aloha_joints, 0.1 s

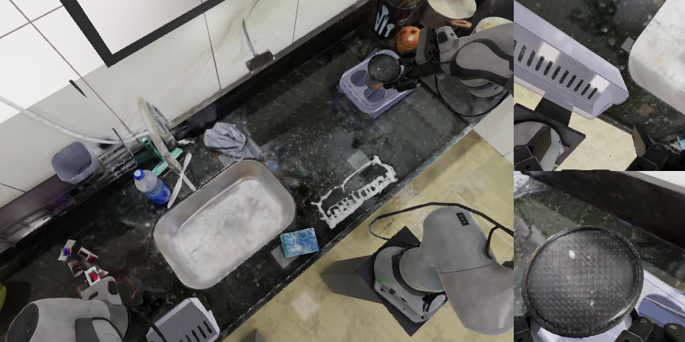R joints 64 -57 -109 -118 -17 141 -79, 490 -688 146, 54 39 -75, 57 -82 -1, 81. L joints 9 -23 -4 -153 -13 112 -24, 300 291 207, -29 -20 -94, 57 -82 0, 88. Camera 254 44 1027, 25 -19 -95, -61 -80 0
[0.151, -0.410, -0.078, -2.677, -0.220, 1.947, -0.425, 1.00, 1.123, -0.993, -1.906, -2.052, -0.303, 2.456, -1.376, 0.92]

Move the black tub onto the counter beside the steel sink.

[0.151, -0.410, -0.078, -2.677, -0.220, 1.947, -0.425, 1.00, 1.109, -0.994, -1.880, -2.097, -0.310, 2.445, -1.401, 0.75]
